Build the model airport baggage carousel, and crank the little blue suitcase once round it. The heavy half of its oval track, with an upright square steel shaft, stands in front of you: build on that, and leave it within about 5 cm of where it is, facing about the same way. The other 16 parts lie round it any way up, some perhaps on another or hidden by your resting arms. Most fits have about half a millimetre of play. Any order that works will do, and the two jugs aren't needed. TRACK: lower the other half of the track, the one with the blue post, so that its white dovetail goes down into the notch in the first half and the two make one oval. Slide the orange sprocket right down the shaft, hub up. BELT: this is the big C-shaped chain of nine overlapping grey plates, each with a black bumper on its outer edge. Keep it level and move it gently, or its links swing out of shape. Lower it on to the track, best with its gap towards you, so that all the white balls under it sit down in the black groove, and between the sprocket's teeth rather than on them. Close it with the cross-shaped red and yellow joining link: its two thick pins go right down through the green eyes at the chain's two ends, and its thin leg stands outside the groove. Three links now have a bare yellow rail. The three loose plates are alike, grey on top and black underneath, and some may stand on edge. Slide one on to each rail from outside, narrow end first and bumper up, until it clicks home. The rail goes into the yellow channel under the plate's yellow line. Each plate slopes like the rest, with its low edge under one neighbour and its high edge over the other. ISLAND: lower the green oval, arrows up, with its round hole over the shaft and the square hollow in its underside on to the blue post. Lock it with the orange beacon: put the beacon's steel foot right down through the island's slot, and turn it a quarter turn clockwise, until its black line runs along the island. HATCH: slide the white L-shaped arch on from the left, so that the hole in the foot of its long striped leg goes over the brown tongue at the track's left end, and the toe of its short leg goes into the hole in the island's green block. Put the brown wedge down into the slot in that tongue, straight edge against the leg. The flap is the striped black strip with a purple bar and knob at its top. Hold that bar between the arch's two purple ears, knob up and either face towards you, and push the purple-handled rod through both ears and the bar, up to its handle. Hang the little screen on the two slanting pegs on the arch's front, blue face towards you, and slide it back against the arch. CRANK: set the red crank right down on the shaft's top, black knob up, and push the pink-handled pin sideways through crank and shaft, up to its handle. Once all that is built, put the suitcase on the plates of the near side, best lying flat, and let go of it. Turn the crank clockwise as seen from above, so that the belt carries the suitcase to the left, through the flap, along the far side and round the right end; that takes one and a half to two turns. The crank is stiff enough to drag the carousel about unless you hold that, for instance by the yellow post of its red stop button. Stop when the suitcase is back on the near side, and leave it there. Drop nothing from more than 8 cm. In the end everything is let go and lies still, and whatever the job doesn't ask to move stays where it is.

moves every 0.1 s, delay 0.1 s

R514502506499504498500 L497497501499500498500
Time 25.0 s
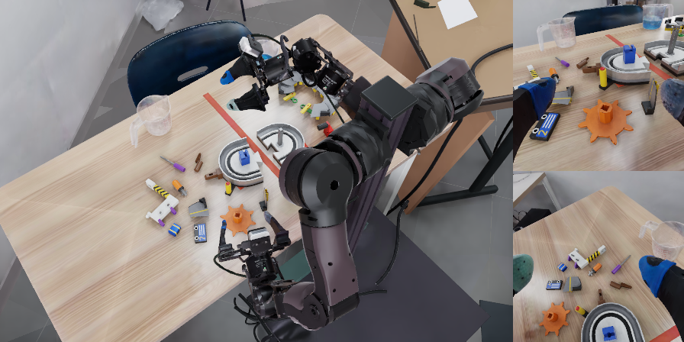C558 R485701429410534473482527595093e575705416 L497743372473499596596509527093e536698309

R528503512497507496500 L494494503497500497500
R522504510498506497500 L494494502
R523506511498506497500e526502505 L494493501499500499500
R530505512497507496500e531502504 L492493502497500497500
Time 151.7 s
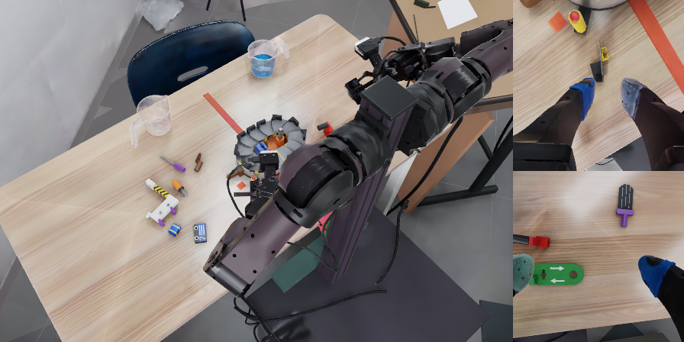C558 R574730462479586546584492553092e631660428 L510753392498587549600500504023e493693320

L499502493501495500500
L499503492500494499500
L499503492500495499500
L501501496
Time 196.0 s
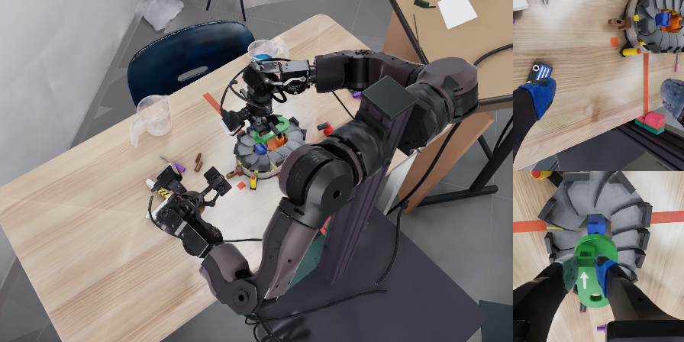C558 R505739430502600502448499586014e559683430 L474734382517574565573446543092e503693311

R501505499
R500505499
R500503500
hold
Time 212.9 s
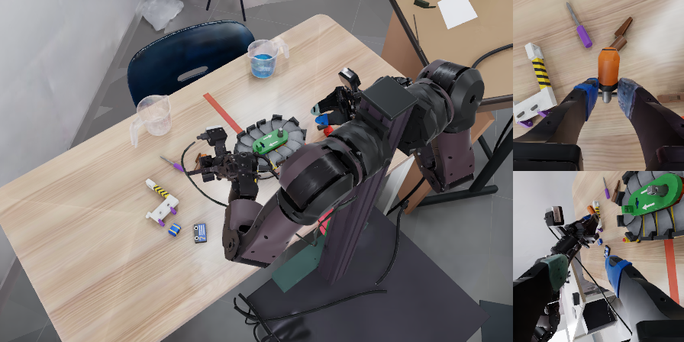C558 R535720427407536497536593506033e604709380 L473751414452570553587531538017e501706335

R493496496 L522490502505512514490
R498498499 L522490503505512514490
R499498499 L521489503505512514490
L521489503505512513490e510502489
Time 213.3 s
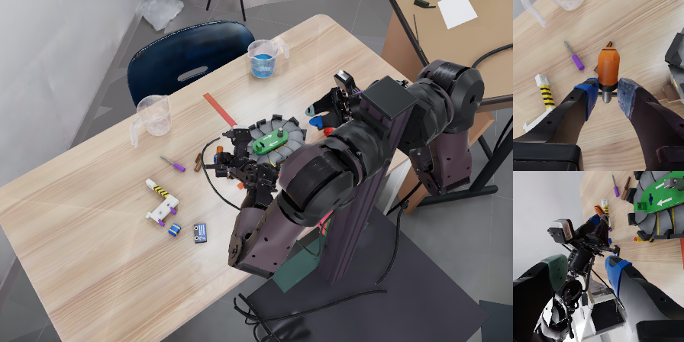C558 R534719427406535497534594506033e603709378 L482746416450554567585546526017e503706331

L520489504506512514490e512502490
L521490503506511513490
Re505499503 L522490504505511513490
Re506499503 L522489504505512513490
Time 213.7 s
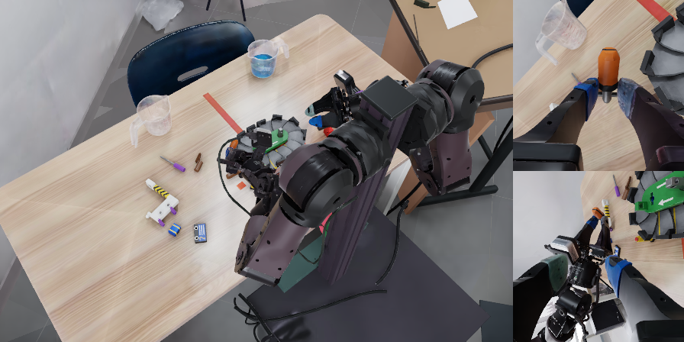C558 R533719427406534497534594505033e603709379 L490741419453538580577562516017e506706328

L521488505506512514490
L520489504506511514490e510502495
L519490504505511514490e512503495
L518492503505510512490
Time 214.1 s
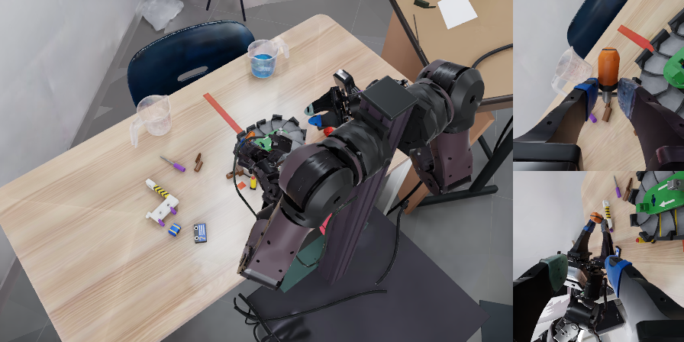C558 R534719427406534497534594506033e603709379 L499735421463521590565575509017e507706327

L517492503505509511490
L516492503504508511490
L516491504504509510490
L515489505505509511490e507502499
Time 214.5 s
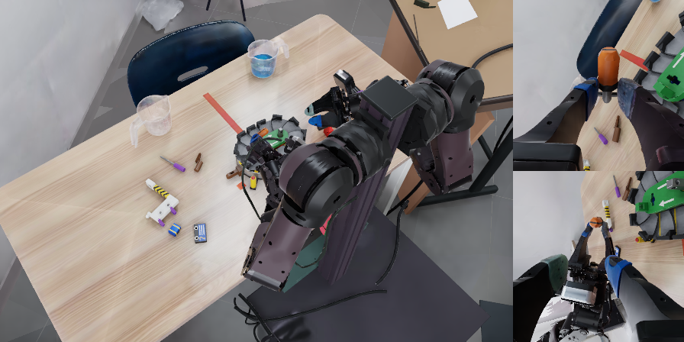C558 R534719426406534497534594506033e604709379 L506732423473511596554584506017e509707327

L514488505506509512490e509503499
L508495502503504506490
L507497501502504505490
L508494502503505507490
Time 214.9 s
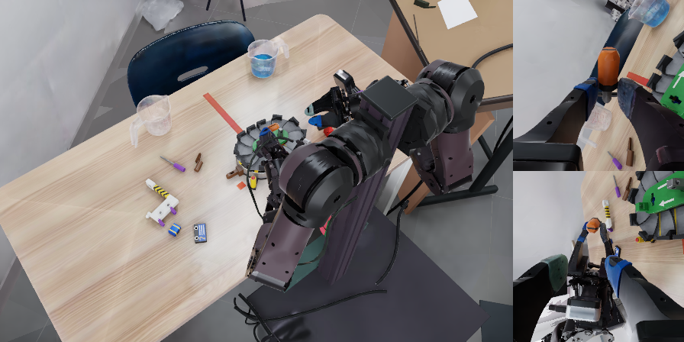C558 R534719426406534497534594506033e604709379 L511729424483502598544590506017e510707327

L508494502503505507490
L507494502503504505490e506502500
L503496501502502503490e508502498
L501498501501501502490
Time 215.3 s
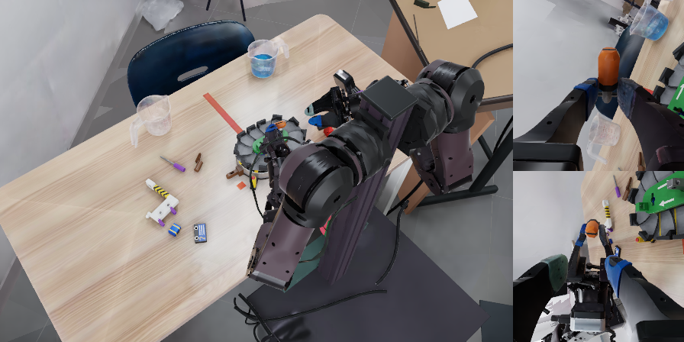C558 R534719426406534497534594506033e604709379 L514727425489497599537593507017e511708327

L504498501501503504490
L505497501502503505490
L505496502502503505490
L504496501502502503490
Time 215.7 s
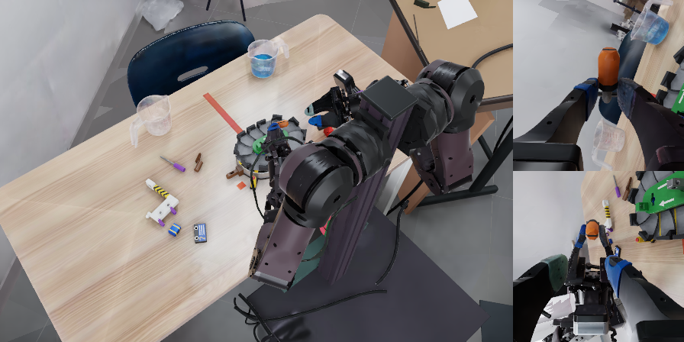C558 R534719426406534497534594506033e604709379 L516726426493495600532594507017e512708327

L501497501e507502499
Le507502498
L498500499
L499501498
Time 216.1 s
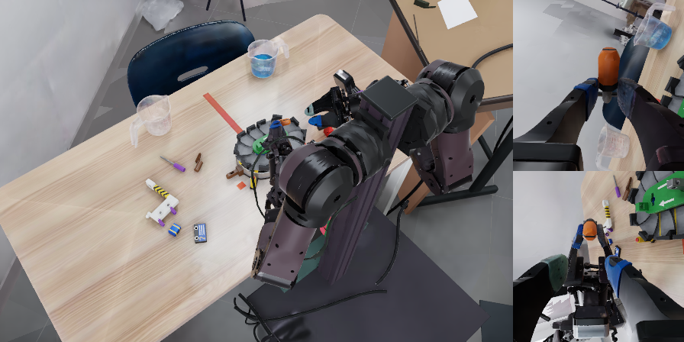C558 R534719426406534497534594506033e604709379 L516725426495493600531595508017e513708327

hold
hold
hold
hold
hold
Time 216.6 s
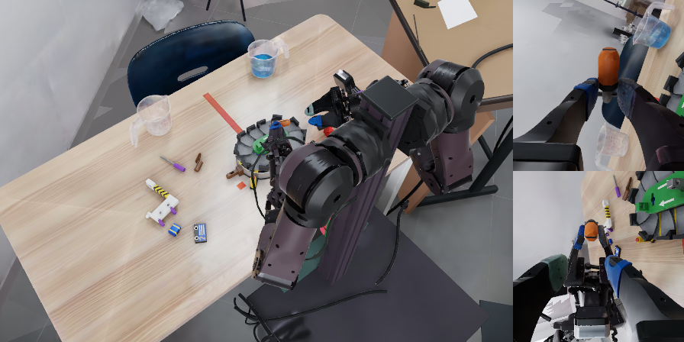C558 R534719426406534497534594506033e604709379 L516726426494494600531595508017e513708327

hold
R493504500499499501500
R486507500
R489505501
R489502501500499502500
R488504501
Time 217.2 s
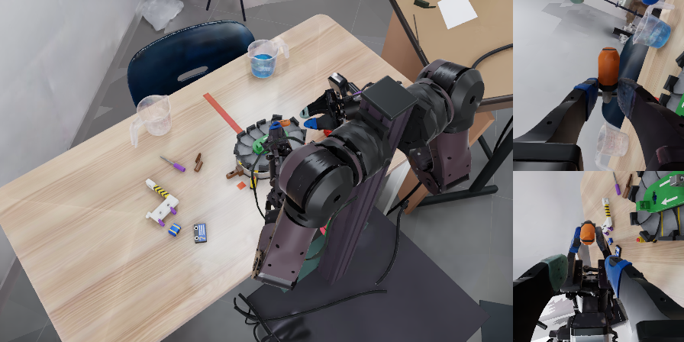C558 R530721426406534495534594504033e602709380 L516726426494494600531595508017e513708327

R487504501
R492501501
R493500501e501501506
R492501501e502501507
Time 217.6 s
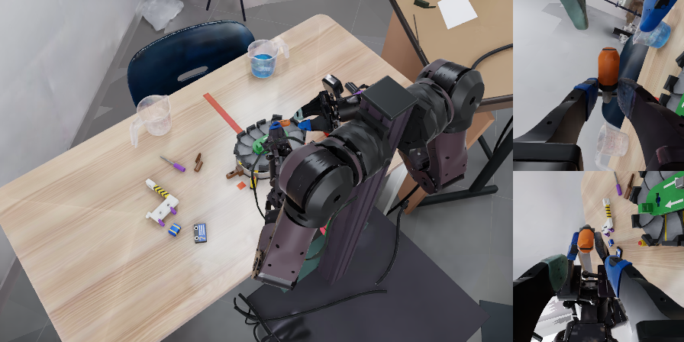C558 R527722426406533496533594504033e601710381 L516726426494494600531595508017e513708327

R493503500
R493503501
R492502501
R494501501
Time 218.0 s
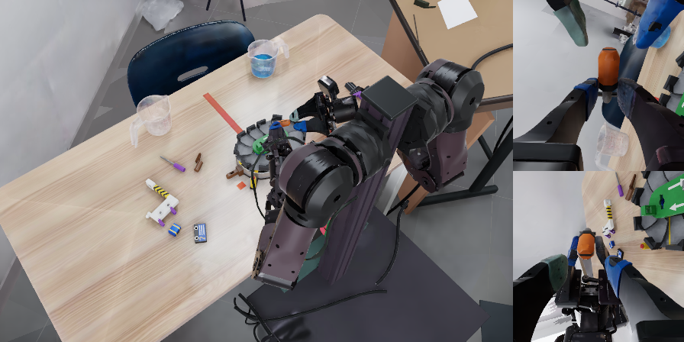C558 R524723426406533495533594505033e601710382 L516726426494494600531595508017e513708327

R497500501500499500468
R498500501500499500468
R498500502500500500483
R499500502500500500486
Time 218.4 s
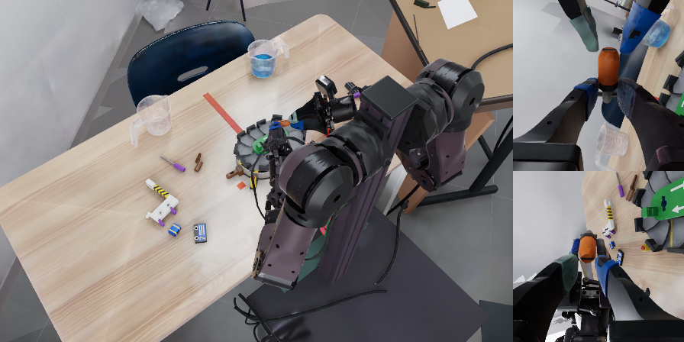C558 R524723426406533494533594505015e600710383 L516726426494494600531595508017e513708327

R499500501500500500486
R499500501500500500486
hold
hold
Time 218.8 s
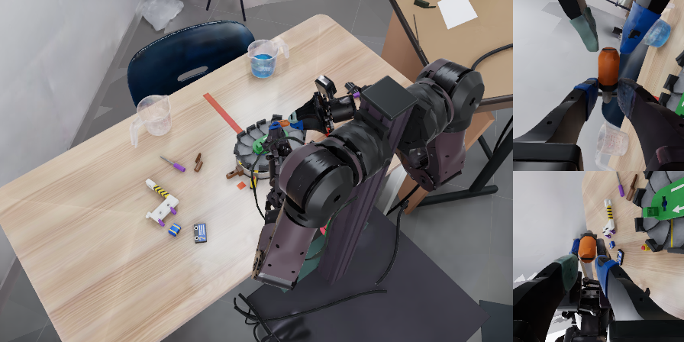C558 R523723426406533494533594505015e600711383 L516726426494494600531595508017e513708327

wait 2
L501500500500501500514
L501500500500501500512
L500500501500500500509
hold
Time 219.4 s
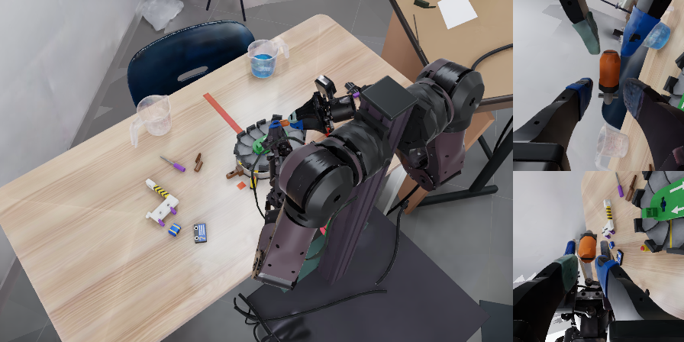C558 R523723426406533494533594505015e600711383 L516726426495494600531595508028e513708327

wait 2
L500501494
L501501489
L501502484
L501503484
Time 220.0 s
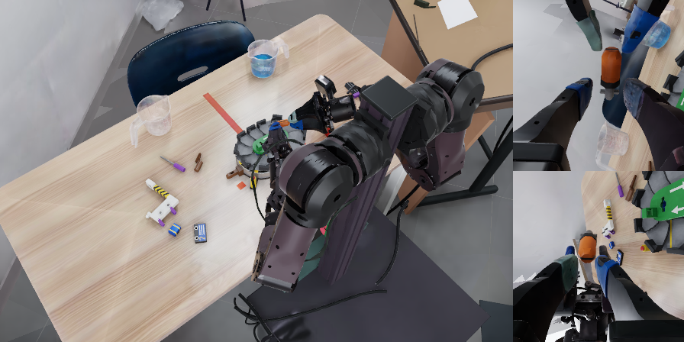C558 R523723426406533494533594505015e600711383 L517726423495493600531595508028e513707325

L500503488e508497489
L500502491e510498490
L499502491
L502501492
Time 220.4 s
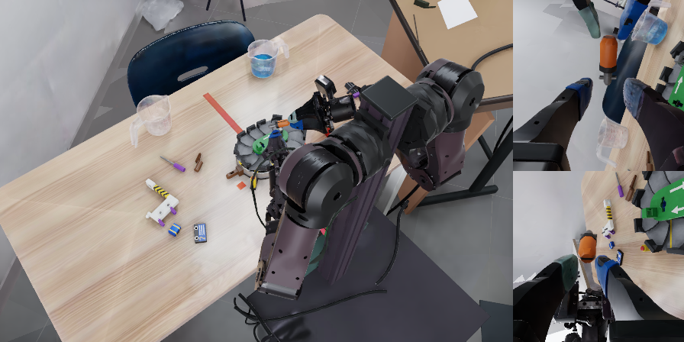C558 R523723426406533494533594505015e600711383 L517727419495494600531595507028e515706321

L501500492
L499500492
L499501491e509497492
L499501493e511499493
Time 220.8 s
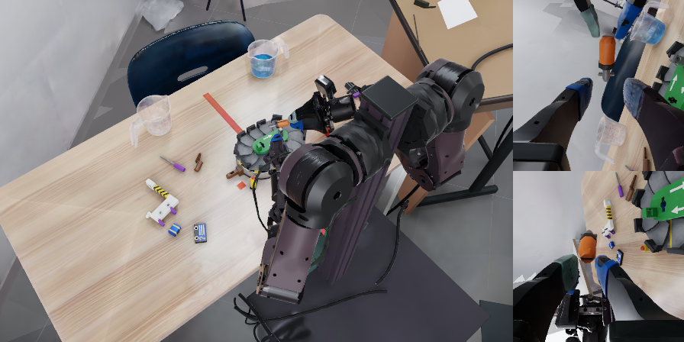C558 R523723426406533494533594505015e600711383 L517726416495493600531595508028e516705319

L499502497
L501500500
hold
hold
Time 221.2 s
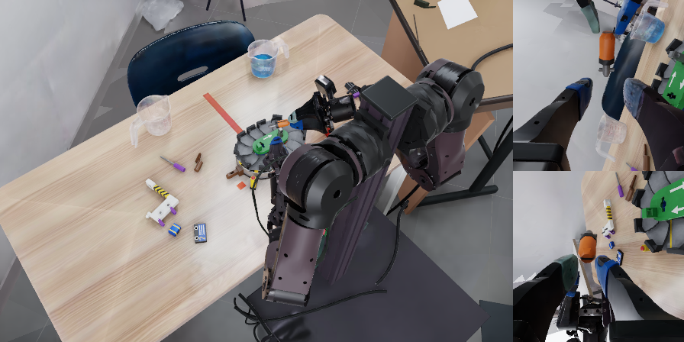C558 R523723426406533494533594505015e600711383 L517727415495494600531595508028e518705318

hold
hold
R499501500503496498490 L496501497498498495540
R498502501507492497490 L493502494496497490540
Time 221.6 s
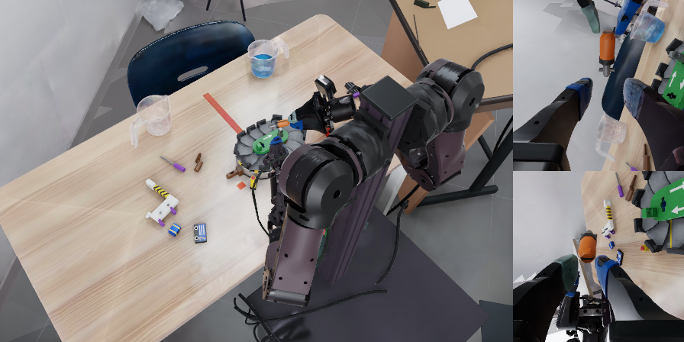C558 R523723426406534493534594506015e600711385 L517727415494495600534594507043e518704317

R496502503510488495490 L489502491495496487540
R495503503512485494490 L487503489494495485531
R494502504513484495490 L486503489494495484518e505493488
R494502505512484494490 L487504489494495484506e505492489
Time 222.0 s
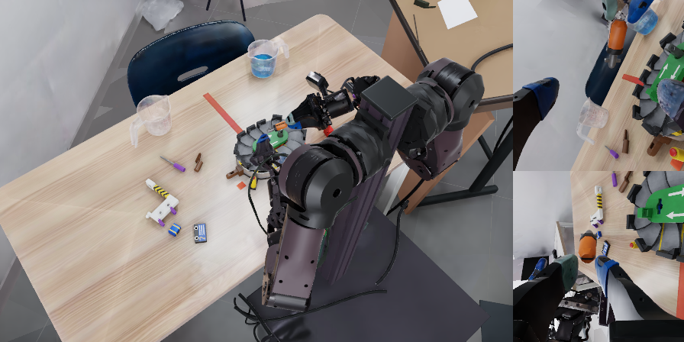C558 R522725426412542481537589526015e599711394 L512727411487505599553585502092e518702314

R495502505512485494490 L485503488495493484500
R494501506513485495490 L487503488494494484500
R494502505513484494490 L486504488493495484500
R494501506513484494490 L487503488494495484500
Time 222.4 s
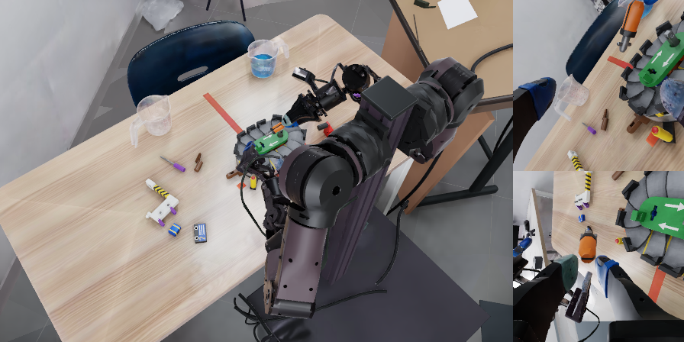C558 R520727427422554469537580547015e597710404 L507728407481517597572569502092e518699310

R494501506513485495490 L486503488494495485500
R494501506513485495490 L487503489494495484500
R495502505512485494490 L486503489494495484500
R494501506512485494490 L487503489494495485500
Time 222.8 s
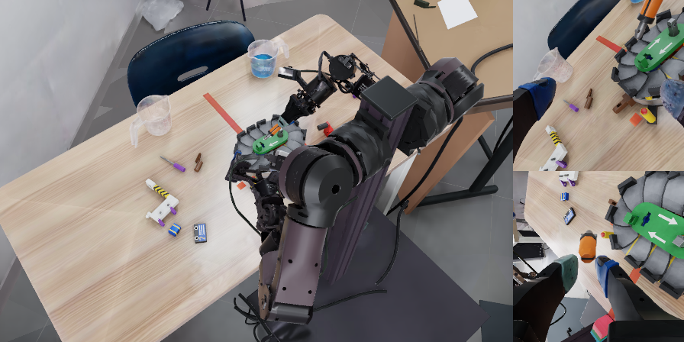C558 R518728428434566463530568567015e593708414 L501729403480529593587550503092e516695307

R494501506512485495490e491486529 L486503488493495485500
R494500506513485495490e492484529 L487502489493495484500
R496502508514485494490 L486502489494495485500
R495501507513484494490 L486502489494495485500
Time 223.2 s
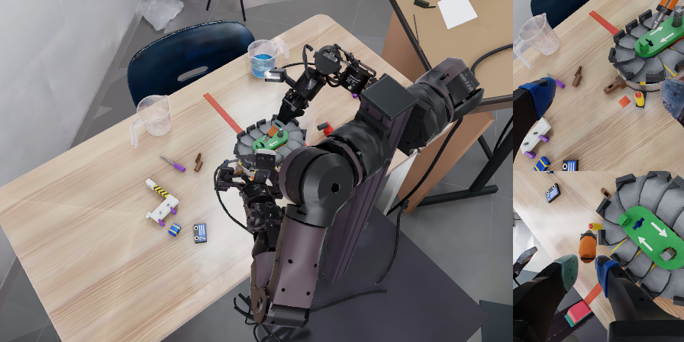C558 R516729429448577462518553583015e588703422 L496730399481542589596529507092e514692304

R494501506512484494490 L486503488493495485500
R492499504512485495490e485483520 L487502489494495485500
R492499504512485495490e486481520 L486502489494495484500e496495498
R494500507512484495490 L486503490494495484500
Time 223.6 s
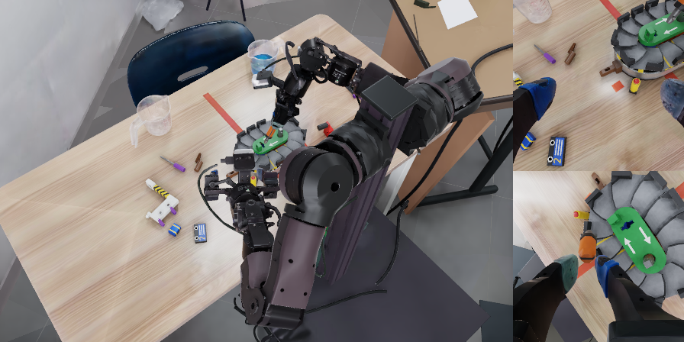C558 R514731429464586465502539592015e582698428 L491731395487554583599505512092e511689303

R494501508512485494490 L484502490494494485500
R492500504512485494490 L485503489493494485500
R491500501512484495490e482481511 L484501490494494486500
R492500502512484495490e483479512 L484502490494495485500
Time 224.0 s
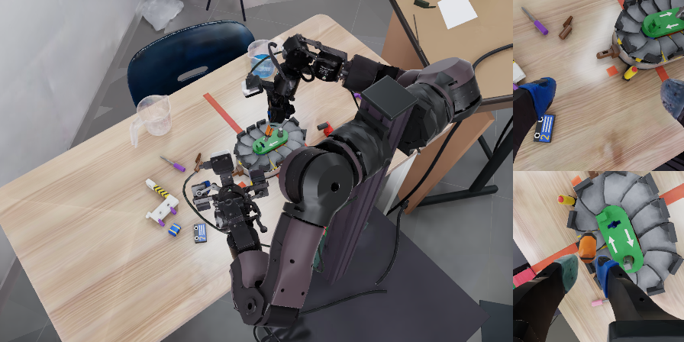C558 R512733431479594474485523596015e575693432 L486732391494563577596483522092e508687303

R494500507513484495490 L484502490494495485500
R493499506512485495490 L483501490494495486500
R493500503511485494490 L484501490494495485500
R492501502511484494490e481482503 L483501490494494485500
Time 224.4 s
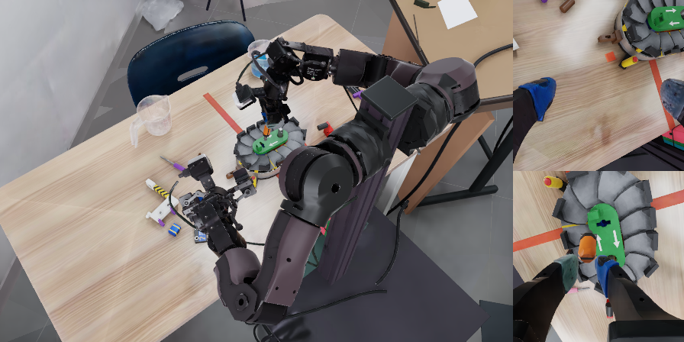C558 R510733432491599486466510593015e569687434 L481734386505570571587463531092e504686304

R492501502511485495490e482481503 L483501491494495486500
R493499505511486496490 L484500492495495487500
R495498504507491498490 L488499496497497492500e501512508
R497502501503496499490 L494500498498499496500e507517508
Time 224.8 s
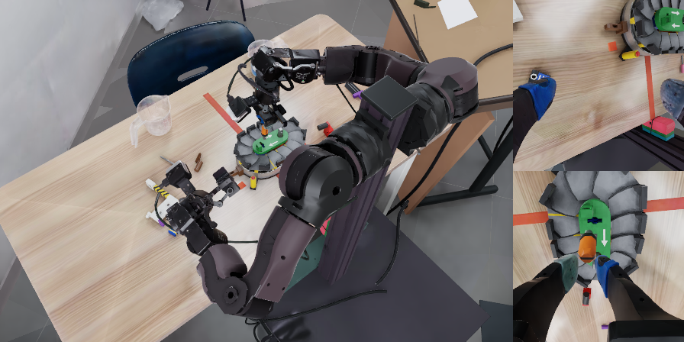C558 R508734433499600498450502586015e563683434 L476735382514574565578451539092e500685307

R498506501502498499490 L495498502501498497500
R499508501 L495499500500498497500
R499508499501498499490 L495499499499498497500e505512507
R500508499 L496500498499498497500e507516508
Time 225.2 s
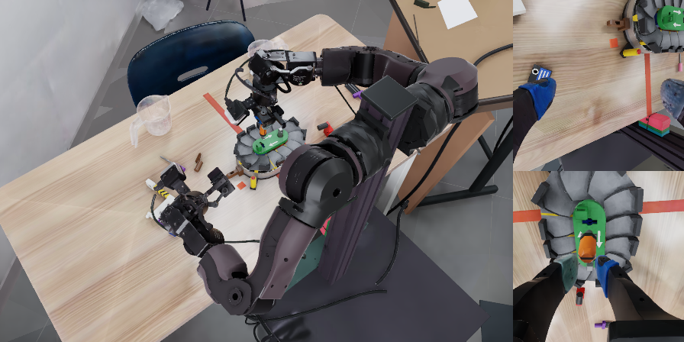C558 R507736434500600501448499586015e562683433 L475735382517575565575448541092e502689309

R500509498 L495499501500497497500
R500508499500499499490 L497499500
R501505499 L497499501e503508506
R500502498 Le504508505
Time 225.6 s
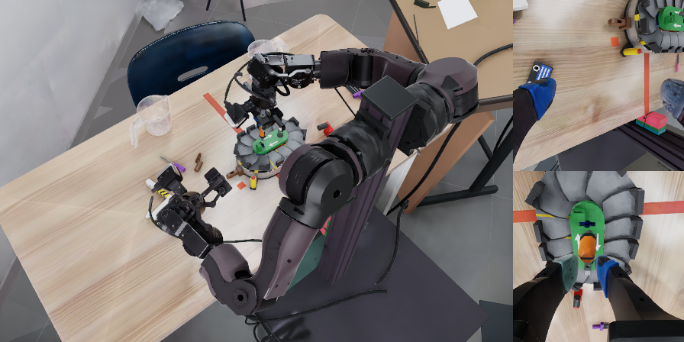C558 R507738434501600501448499585015e561683432 L474735381518575564573446542092e503693310

R500501498 L498499502
R500501498
R501501499
R501501499
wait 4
R500502499501499500490
R499505497501498501490
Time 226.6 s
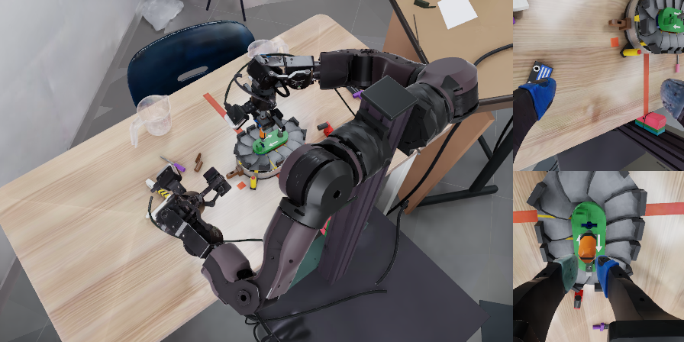C558 R508739434501600502447499585015e561684432 L474734382517574565572446543092e504694311

R499505497
R500504497
R499502499
hold
